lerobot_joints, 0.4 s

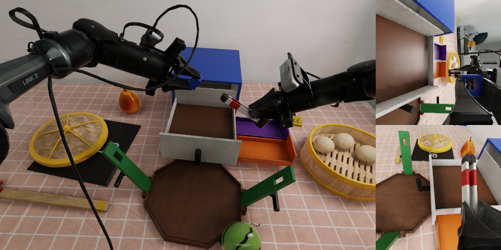R joints -2 113 -85 64 67 -109, 440 -136 174, 24 81 -53, 97 -23 8, 16. L joints -13 116 -106 -60 60 3, 463 20 246, 27 -83 -49, -8 -53 85, 28. Camera 15 33 510, 74 -1 -67, -1 -100 1
{"right_j1.pos": -2.3, "right_j2.pos": 113.0, "right_j3.pos": -85.3, "right_j4.pos": 64.2, "right_j5.pos": 66.9, "right_j6.pos": -109.2, "right_grip.pos": 16, "left_j1.pos": -13.0, "left_j2.pos": 116.1, "left_j3.pos": -106.0, "left_j4.pos": -60.1, "left_j5.pos": 59.8, "left_j6.pos": 3.1, "left_grip.pos": 28}

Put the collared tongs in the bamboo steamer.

{"right_j1.pos": -1.6, "right_j2.pos": 111.2, "right_j3.pos": -80.8, "right_j4.pos": 69.5, "right_j5.pos": 65.8, "right_j6.pos": -111.9, "right_grip.pos": 9, "left_j1.pos": -15.1, "left_j2.pos": 117.5, "left_j3.pos": -107.1, "left_j4.pos": -60.2, "left_j5.pos": 59.1, "left_j6.pos": 3.6, "left_grip.pos": 22}
